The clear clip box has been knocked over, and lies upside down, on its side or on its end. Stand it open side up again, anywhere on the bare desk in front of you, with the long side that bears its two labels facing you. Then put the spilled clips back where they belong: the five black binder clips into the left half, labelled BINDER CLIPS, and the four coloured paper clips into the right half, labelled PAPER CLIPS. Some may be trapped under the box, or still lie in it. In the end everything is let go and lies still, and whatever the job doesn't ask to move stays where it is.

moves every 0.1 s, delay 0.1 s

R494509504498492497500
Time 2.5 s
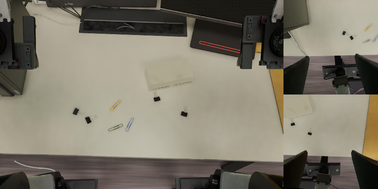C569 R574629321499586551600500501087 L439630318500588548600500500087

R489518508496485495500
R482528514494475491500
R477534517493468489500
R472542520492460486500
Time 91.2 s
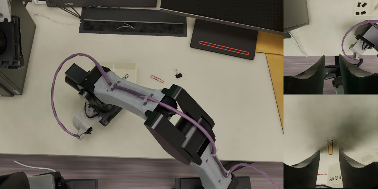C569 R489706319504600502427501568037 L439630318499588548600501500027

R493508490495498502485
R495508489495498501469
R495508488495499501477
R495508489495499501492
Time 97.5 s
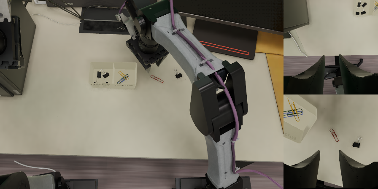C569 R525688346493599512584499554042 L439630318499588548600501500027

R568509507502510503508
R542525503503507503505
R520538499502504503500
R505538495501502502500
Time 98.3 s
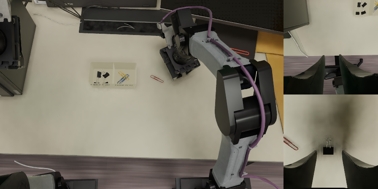C569 R543705347492598520591499542050 L439630318499588548600501500027

R502510495497502501500
R502510495497501501500
R502510495497501501500
R502510495497501501500
R502510495497501501500
R502510495497501501500
R502510495497501501500
R502510495497501501500
R502510495497501501500
R502509495497501500486
R502507495497501500486
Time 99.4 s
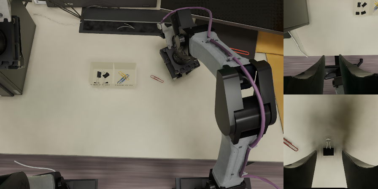C569 R542705347491598519591500542045 L439630318499588548600501500027

R503507496497501500460
R504507497497501499464
R504507497497501499481
R504507497497501499483
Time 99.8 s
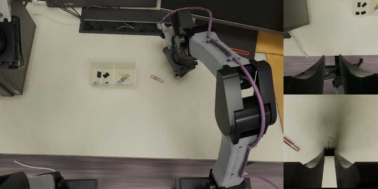C569 R542705347491598519591500542019 L439630318499588548600501500027

R504507497497501499483
R504507497497501499483
R504493497
R503480498498500500490
R501460502
R497441513505498503490
R478435516509497505490
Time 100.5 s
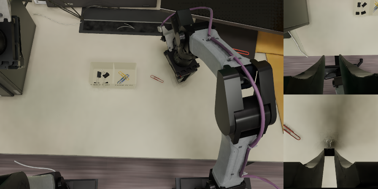C569 R543700342494599509591502542019 L439630318499588548600501500027

R460435515511497507490
R437450508512496508490
R418465503511496509490
R411477498509497509490
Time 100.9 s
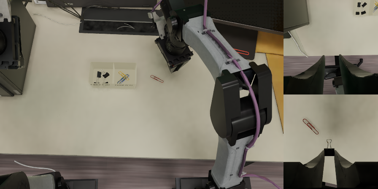C569 R528689345490598515588502546019 L439630318499588548600501500027

R412484499507499508490
R415493499505501507490
R416495498504501507490
R419495498504501506490
